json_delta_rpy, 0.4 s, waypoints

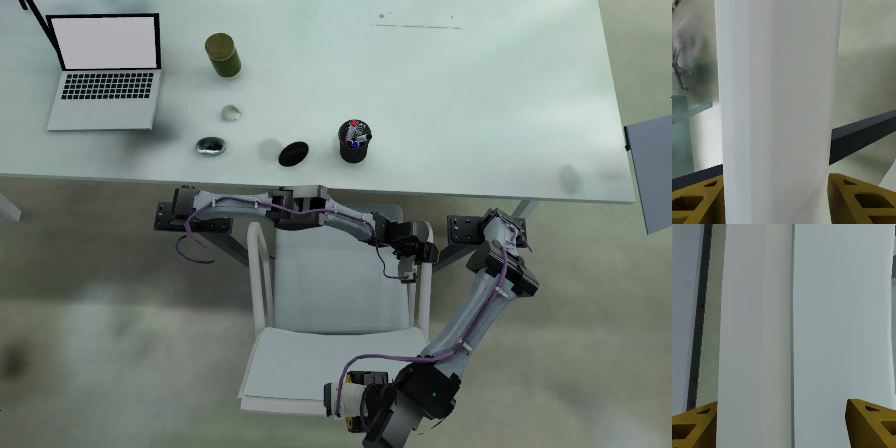R -416 -38 174, -17 54 -83, 98 5 -17, 53. L -66 -268 -124, -29 -71 -64, 1 67 -75, 43. Camera -273 -3 1028, 26 1 -97, 5 -100 0

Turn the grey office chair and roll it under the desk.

{"right": {"position": {"x": 71.2, "y": 18.8, "z": -0.7}, "rotation": {"roll": 0.1, "pitch": -6.0, "yaw": -6.3}, "grip": 0.54}, "left": {"position": {"x": 40.4, "y": -5.2, "z": 3.7}, "rotation": {"roll": -1.2, "pitch": 0.7, "yaw": 0.1}, "grip": 0.42}}
